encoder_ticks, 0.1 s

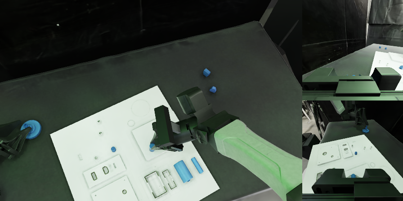R joints 11 100 60 -21 -50 -55, 341 -70 57, 15 81 -56, 98 -18 0, 13. L joints 22 135 72 62 72 1, 521 287 52, 65 -76 -1, -76 -65 1, 38. Camera 166 9 772, 40 -15 -90, -32 -95 1
2178,3180,2727,1805,1477,1425,13,2301,3586,2866,2749,2866,2056,38

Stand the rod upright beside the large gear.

2178,3118,2721,1802,1476,1426,10,2296,3496,2833,2738,2871,2067,38
